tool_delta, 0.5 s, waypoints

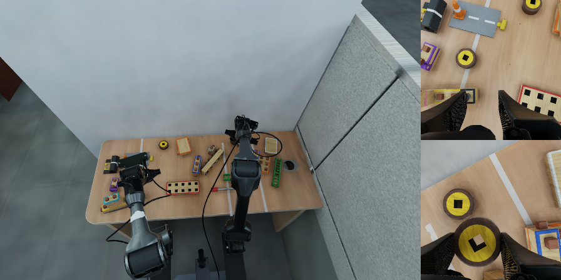R 160 942 623, 10 96 25, 91 1 -41, 51. L -282 860 383, -14 92 37, 93 0 36, 37. Camera 1026, 0 83 56, 100 0 0

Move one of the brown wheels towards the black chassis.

R382372464520500425459 L500500500500500500501
